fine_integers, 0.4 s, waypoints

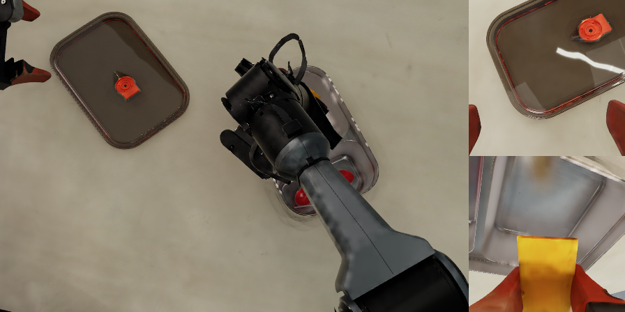R 406 -51 113, 39 -19 -90, 50 87 3, 34. L 428 347 87, 27 -50 -82, -90 -43 -3, 95. Camera 70 -37 887, 30 7 -95, 22 -98 0
40630,-5146,11294,7049,26060,-1222,3362,42799,34720,8695,23191,-14729,7503,9503

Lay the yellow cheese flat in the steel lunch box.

41427,-5521,6693,6840,26446,-1701,2208,42805,34719,8700,23193,-14714,7527,9532
